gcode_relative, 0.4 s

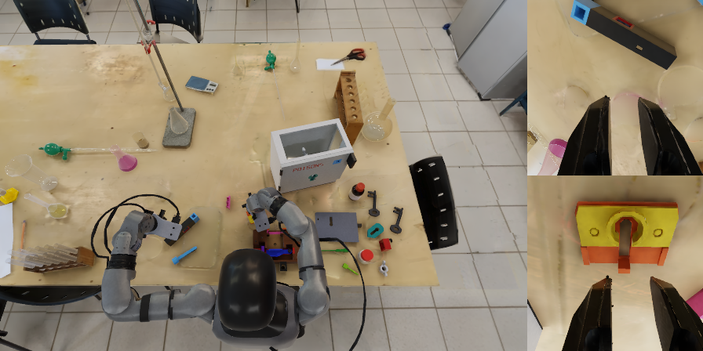R 340 23 38, 24 10 -96, -36 93 0, 27. L 243 315 153, 26 -2 -96, -92 31 -26, 19. Camera -12 -25 1024, 44 1 -90, 0 -100 -1

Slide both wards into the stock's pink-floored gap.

T1 G91 G1 X3.5 Y1.3 Z-12.6 A0.0 B0.0 C0.0 S26.5
T2 G91 G1 X0.0 Y0.0 Z0.0 A0.0 B0.0 C0.0 S17.6
